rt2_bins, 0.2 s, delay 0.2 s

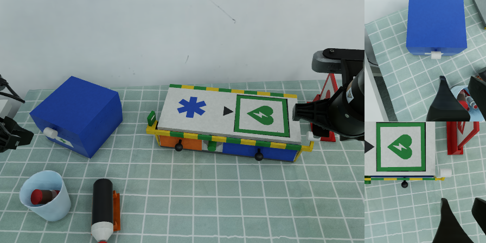R 327 -200 166, 38 -7 -92, -18 -98 0, 33. L 348 328 158, 48 -25 -84, -47 -88 0, 35. Camera 10 22 557, 66 3 -75, 0 -100 -4

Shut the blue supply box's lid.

0 128 128 128 128 128 128 168 128 128 128 128 128 128 164
